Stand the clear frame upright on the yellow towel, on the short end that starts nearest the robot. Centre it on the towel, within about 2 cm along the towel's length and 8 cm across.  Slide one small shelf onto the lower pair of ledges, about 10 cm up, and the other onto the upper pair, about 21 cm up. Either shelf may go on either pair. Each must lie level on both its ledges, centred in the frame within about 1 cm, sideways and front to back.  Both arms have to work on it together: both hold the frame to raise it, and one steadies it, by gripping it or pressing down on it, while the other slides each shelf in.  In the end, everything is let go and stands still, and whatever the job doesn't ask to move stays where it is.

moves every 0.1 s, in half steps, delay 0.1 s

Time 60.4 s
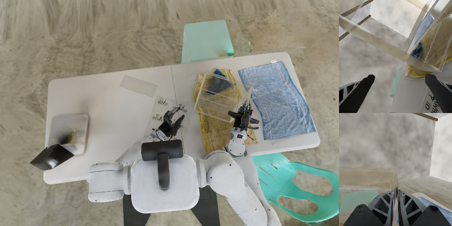C571 R596743357535497594594499465002e585724220 L514791357565502576538586466082e418755258

L444508528476478485500
L446510532476478485500
L450514536475478483500
L453512539475478483500
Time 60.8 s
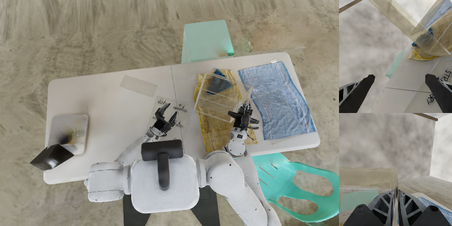C571 R596743357535497594594499465002e585724220 L501793364552510585553574459082e417754255

L456514542476478485500
L459514544476478485500
L461516545476478482500
L462516547476478482500
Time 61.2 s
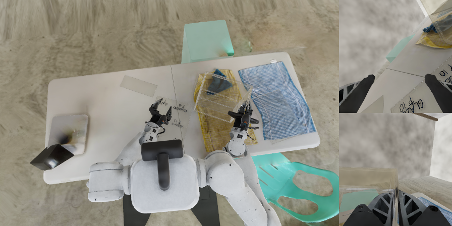C571 R596743357535497594594499465002e585724220 L492796374539520590569559457082e420755255

L464520551476476485500
L467518551477476483500
L470518550477478483500e524506534
L468520552476478485500e521504540
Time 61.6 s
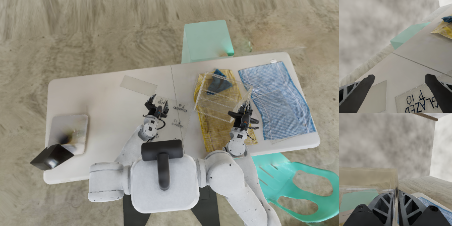C571 R596744357535497594594499465002e585724220 L484800384526533591582541461082e426757259

L467518556477478483500
L470518556477478483500
L469520555477478483500
L471518555477478483500
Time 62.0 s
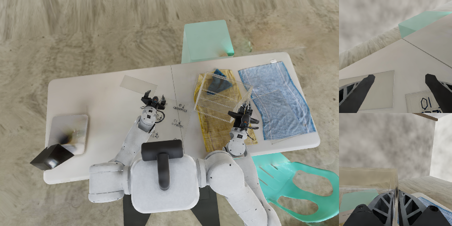C571 R596744357535497594594499465002e585724220 L477805393517545588591527469082e431758265

L484510534487488491500
L490506531489490491500
L484520528484486488500
L483512533486486488500
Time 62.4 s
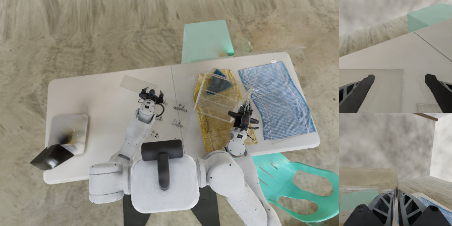C571 R596744357535497594594499465002e585724220 L472809402510555583597514479082e437757274

L493504520492492493500
L493508515493494496500
L492516512493494496500
L491512513494494495500
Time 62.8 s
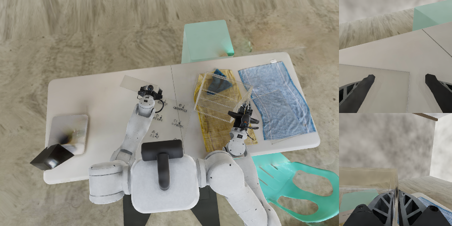C571 R596744357535497594594499465002e585724220 L469811406508560579598508485082e441756279

L497510510494494495500
L496508507495496496500
L496508507494496498500
L496510507494496498500
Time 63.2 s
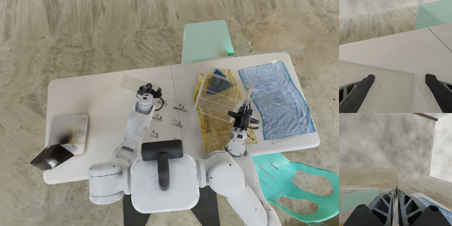C571 R596744357535497594594499465002e585724220 L468813408506563577599504488082e443755282

L498508509495496496500
L498506506
hold
hold
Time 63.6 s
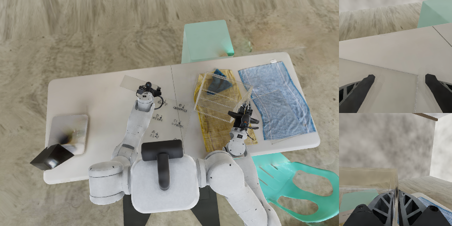C571 R596744357535497594594499465002e585724220 L467814409506565576600502491082e444754284

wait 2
L500512500
L500520500
L502518501
L503514503
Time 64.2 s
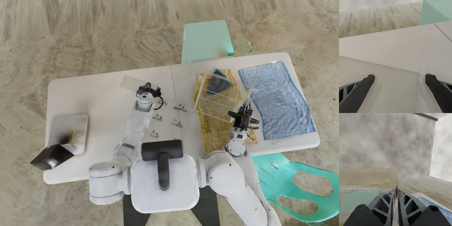C571 R596744357535497594594499465002e585724220 L467817410506565575600502491082e444754285

L503508503
L503508500
L503508500
L503512500
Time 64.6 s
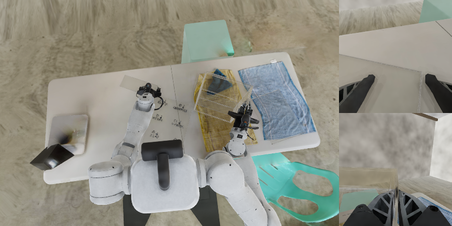C571 R596744357535497594594499465002e585724220 L467819410505565575600502491082e444753286

L503510500
L504506501
L504504498
L504504495
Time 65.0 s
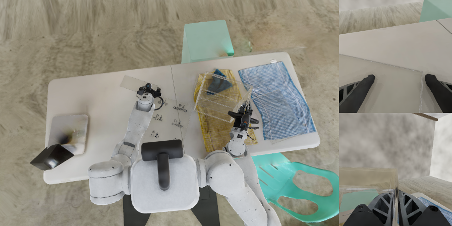C571 R596744357535497594594499465002e585724220 L467820410505565576600502491082e444753287

L504504495
L504504495
L504504495
L504504495
L504504495
L503504497
L500504497
L500504497
L500504497
L500504497
L500504497
L500504497
L501504498
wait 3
L492504501
L485506503
L476506498
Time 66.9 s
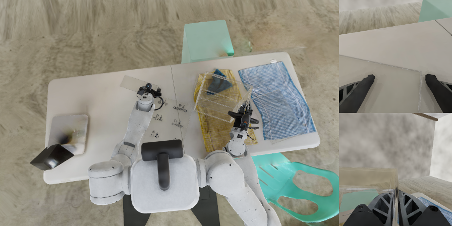C571 R596744357535497594594499465002e585724220 L467820411506565576599502490082e444753287

L468506494
L464506487
L466506484
L469506481
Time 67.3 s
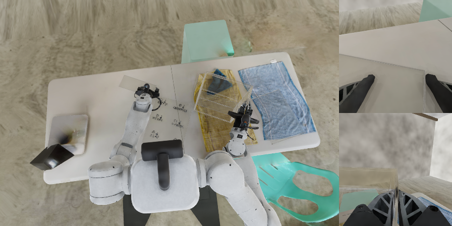C571 R596744357535497594594499465002e585724220 L464820410507565576599502489082e442754285

L469506481
L469506481
L469506481
L469506481
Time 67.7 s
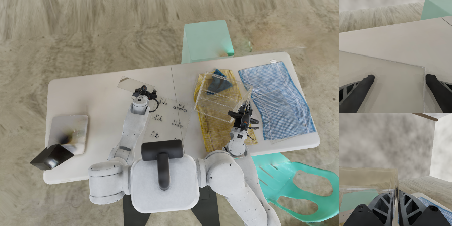C571 R596744357535497594594499465002e585724220 L460820406507565576599502489082e439755282

L469506481
L469506481
L469506481
L469506481
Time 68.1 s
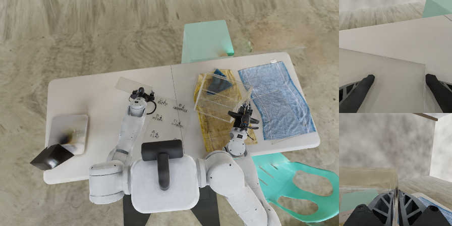C571 R596744357535497594594499465002e585724220 L456820403507564576599502489083e436756278

L469506481
L469506481
L469506481
L469506481
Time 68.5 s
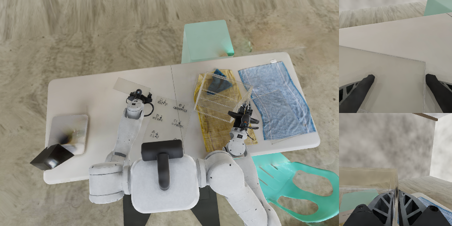C571 R596744357535497594594499465002e585724220 L452820400507564576599502489083e434757275

L466506481
L466506481
L467506480
L469506481
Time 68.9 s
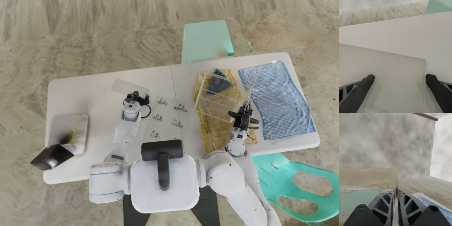C571 R596744357535497594594499465002e585724220 L448820397507564576599501489083e431757271

L469506481
L469506481
L469506481
L481492486e481496489
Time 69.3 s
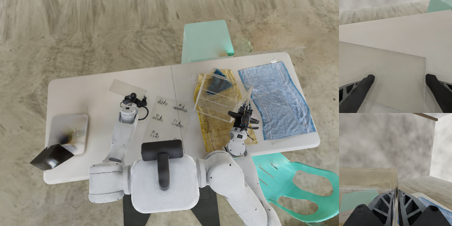C571 R596744357535497594594499465002e585724220 L445820395507564576599501489083e429757268

L492476493e484498491
L495452515496496502500
L493432536494492498500
L484446565494488495500
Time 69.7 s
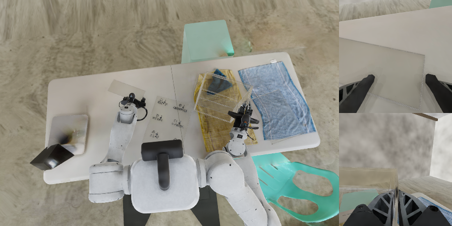C571 R596744357535497594594499465002e585724220 L443819392506569572600502491083e426757267

L481474581491486495500
L484486565494488498500
L485482566495488496500
L483492562491488495500
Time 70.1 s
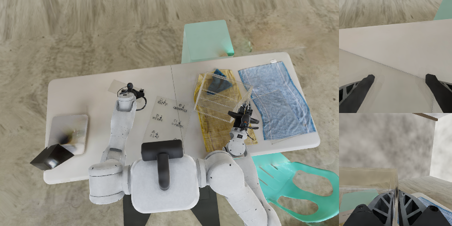C571 R596744357535497594594499465002e585724220 L440815404502575566600498500083e431754281

L484484565494488498500
L491482545498494499500e499476547
L493486536498494499500e496476539
L486490535497494500500
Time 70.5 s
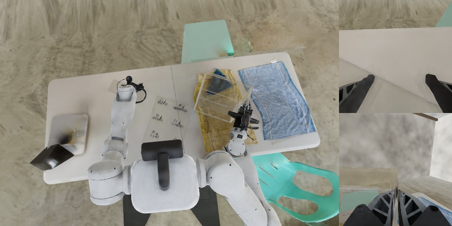C571 R596744357535497594594499465002e585724220 L438815412500579562600495506083e433749293

L490486536498494499500
L495484533500496500500
L495488527500496500500
L495486525500496500500
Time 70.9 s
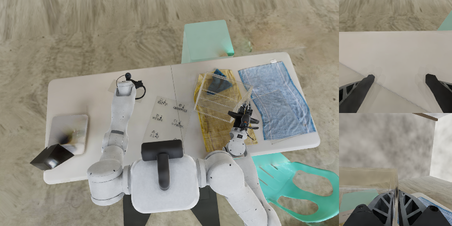C571 R596744357535497594594499465002e585724220 L436816416498581559599496509083e434744300

L496486523
L496486523501496498500
L496488523
L497488521501498498500
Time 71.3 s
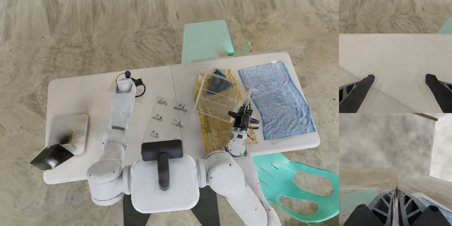C571 R596744357535497594594499465002e585724220 L436816419497582557599495511083e435741304

L497486516
L500486513
L502488510
L501488508
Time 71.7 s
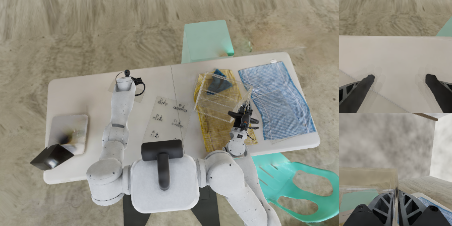C571 R596744357535497594594499465002e585724220 L435816420498582557599495512083e435740306

L501488508
L501488508
L499490507
L499490507
L499492507
L499494504
L499496504
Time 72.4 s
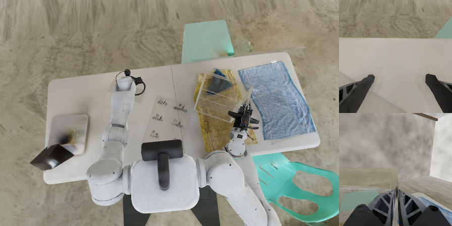C571 R596744357535497594594499465002e585724220 L436815421498582558599495512083e435740306

L499498502
L499498502
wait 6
L495500496499514502500
L491504492497528503500
L481506489499532507500
L479506487498534509500
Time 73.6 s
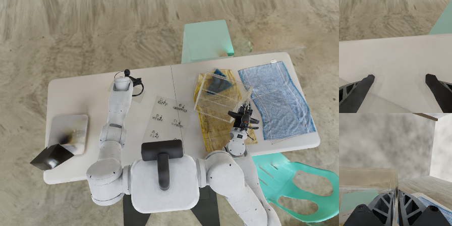C571 R596744357535497594594499465002e585724220 L436815420505582557600495498083e431739306

L481506486496534507500
L478504489498532506500
L478506489499532507500
L479508487499534507500
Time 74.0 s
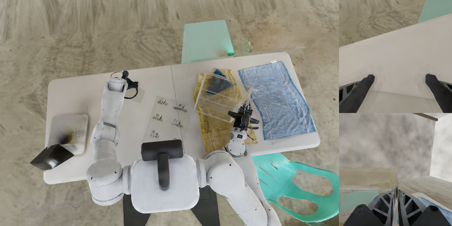C571 R596744357535497594594499465002e585724220 L434816417515583554597498476083e424736306

L484512491499520504500
L487512497
L498514499
L504514498
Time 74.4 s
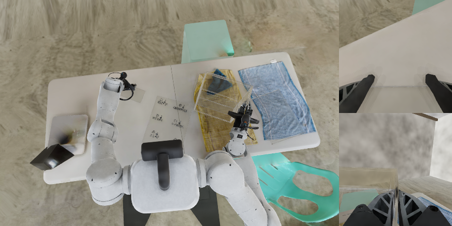C571 R596744357535497594594499465002e585724220 L431819416520583551593501463083e422732309

L503514500
L503514500
L503508500
L503504497
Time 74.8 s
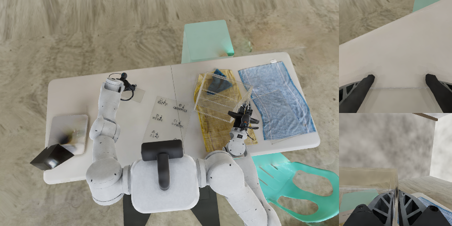C571 R596744357535497594594499465002e585724220 L431821416521583552593500462083e425731311

L501504496
L501504496
L500504494
L498504496
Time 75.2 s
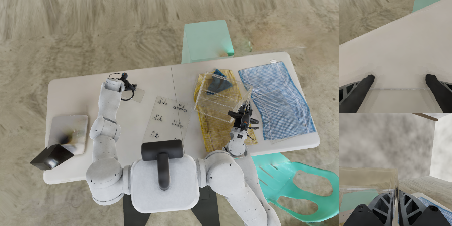C571 R596744357535497594594499465002e585724220 L432821416521583551593500462083e425731311

L497504497
L497504497
L500504497
L501504496
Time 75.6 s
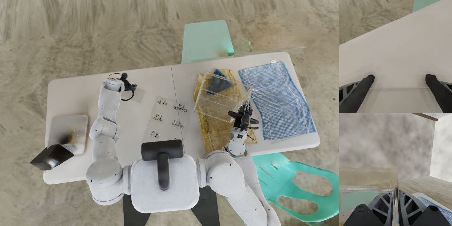C571 R596744357535497594594499465002e585724220 L431821416521583552593500462083e425731311

L501504496
L498504496
L497504497
L497504497
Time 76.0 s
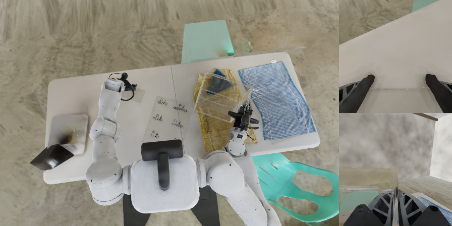C571 R596744357535497594594499465002e585724220 L432821416521583551593500462083e425731311

L497504497
L498504496
L498504496
L498504496
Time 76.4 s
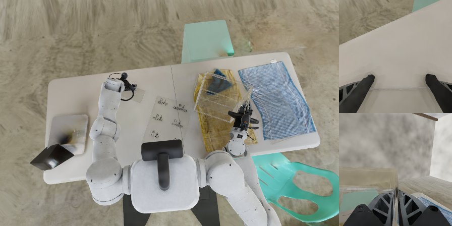C571 R596744357535497594594499465002e585724220 L432821416521583551593500462083e425731311

L497504492
L495504488
L490506481496498502500
L487506475496496502500
L485504469495494503500
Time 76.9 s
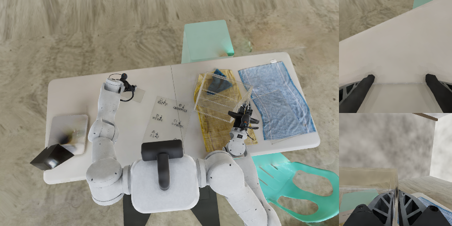C571 R596744357535497594594499465002e585724220 L431821414520584550593501463083e422733308

L482506463492492503500
L481506457490492502500
L478506452489490504500
L476506451490490502500
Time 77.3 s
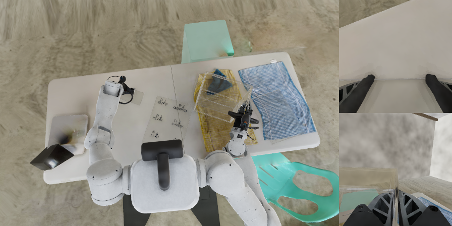C571 R596744357535497594594499465002e585724220 L428820407515587547595501468083e417738301

L481506449494490500500
L476508445497488500500
L481510442497490500500
L481510442497490500500
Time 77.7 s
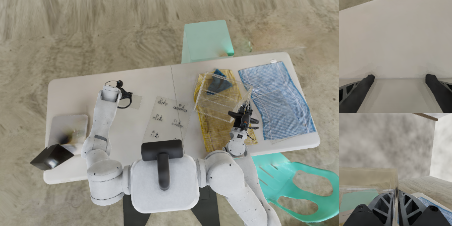C571 R596744357535497594594499465002e585724220 L423820398511589545597501476083e413742291

L484508444498488499500e475514444
L484508442498490499500e475510444
L484508439497492503500
L486508440499490502500
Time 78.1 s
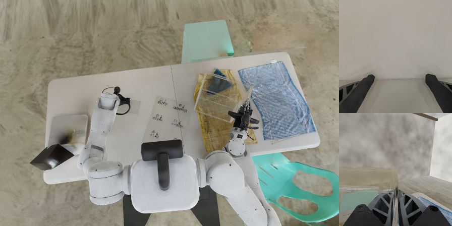C571 R596744357535497594594499465002e585724220 L420820388507589546599501484083e409746280

L491508442498492499500
L488508440497492500500e479502448
L490508441497492500500e478498449
L491508440497492500500
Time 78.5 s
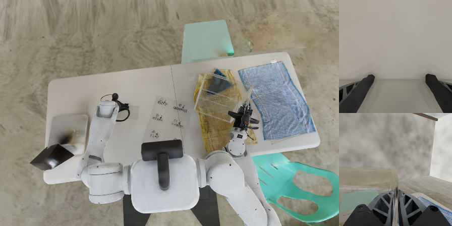C571 R596744357535497594594499465002e585724220 L418820378504589546600500490083e407748269

L493508441497492500500
L494508439497492500500
L497506439498492499500e481490449
L500508439498492499500e474484451
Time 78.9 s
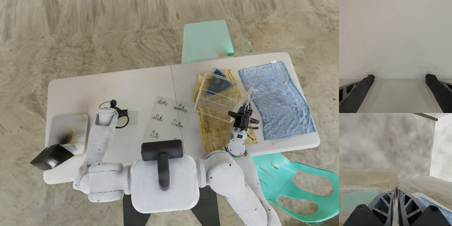C571 R596744357535497594594499465002e585724220 L416820367501589546600500497083e406748259

L494508439497496503500
L500508439497496500500
L497506439498494499500
L498506441497494500500e477476456
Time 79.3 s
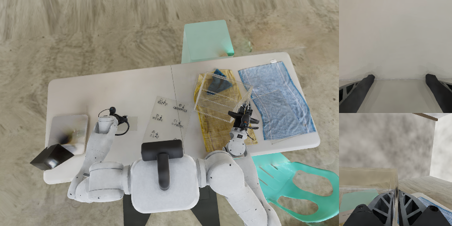C571 R596744357535497594594499465002e585724220 L416820356499588547600501501083e402746249

L500508439497494500500e470470461
L500506439497496500500
L502508436497496500500
L501506440497494500500
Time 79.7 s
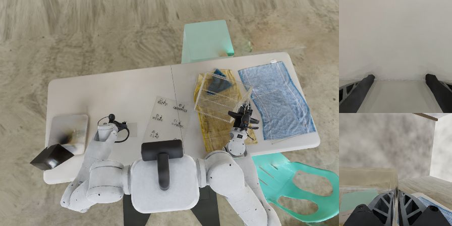C571 R596744357535497594594499465002e585724220 L415820346497588547600500506083e399741241

L502506439497494500500e480470465
L504506440e476464466
L505508436496498502500
L504506437
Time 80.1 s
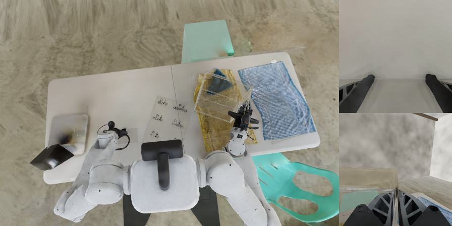C571 R596744357535497594594499465002e585724220 L416820335495588547599501510083e397736233

L505506439496496499500
L505506439
L505506439498496499500e492466467
L505506439
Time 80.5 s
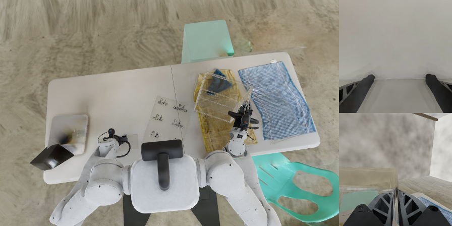C571 R596744357535497594594499465002e585724220 L417820325494588546599500513083e396731225

L507506437497498500500
L507506437497496500500
L507506437496496499500
L508506438496496499500
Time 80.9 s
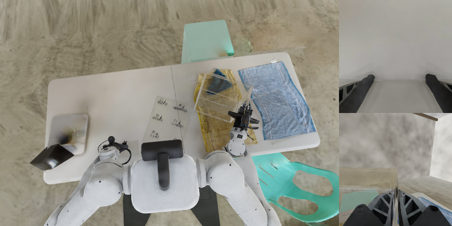C571 R596744357535497594594499465002e585724220 L418820314492588546599500516083e396725219

L509506437
L511506438
L511506438497498500500
L511504441
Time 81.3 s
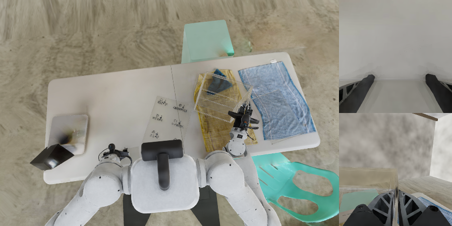C571 R596744357535497594594499465002e585724220 L419820304491588546598500518083e396719214

L510504445496498499500
L508506454
L507504461
L507504464497498500500
